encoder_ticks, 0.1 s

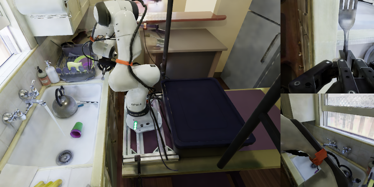R joints -75 28 10 -124 35 158 -12, 266 -520 69, 31 -1 -95, 95 5 31, 10. Camera 4 626 862, -4 -74 -67, -100 5 0
1194,2372,2165,632,2443,3851,1915,10

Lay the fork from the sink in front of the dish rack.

1150,2431,2182,731,2464,3793,1870,0
